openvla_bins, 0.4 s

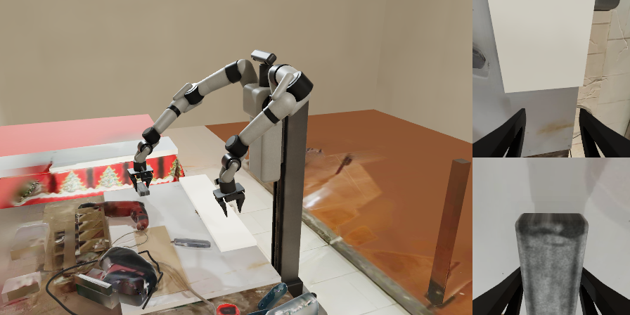R -428 138 1902, 0 94 34, -89 15 -42, 47. L -13 195 1515, 16 90 40, 92 -28 26, 47. Base. Camera 836, 0 -94 -34

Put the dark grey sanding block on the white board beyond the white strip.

115 133 148 129 134 130 114 128 128 128 128 128 128 134 128 128 128
